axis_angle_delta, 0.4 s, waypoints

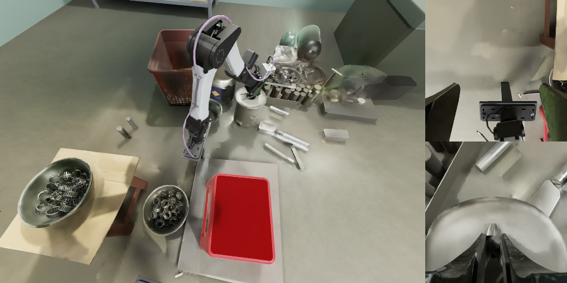R -243 -661 228, -72 -38 -58, -47 88 0, 16. L 270 351 510, 46 -1 -89, 0 -100 1, 87. Camera -150 0 811, 11 -46 -88, -97 -24 0

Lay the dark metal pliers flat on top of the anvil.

right position: -0.1 0.0 -0.7; rotation: 0.75 -0.66 -0.01 0.5; gripper: 4.2
left position: 0.0 0.0 0.0
